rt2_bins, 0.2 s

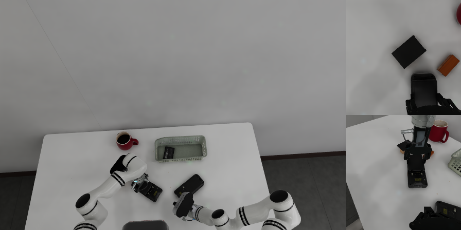R 259 -35 91, 33 48 -82, 83 -56 0, 0. L 364 128 50, 0 0 -100, 84 -54 0, 59. Camera 71 -19 1275, 49 -1 -87, -3 -100 0

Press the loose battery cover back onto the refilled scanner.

0 128 128 128 128 128 128 255 128 128 128 128 128 128 65
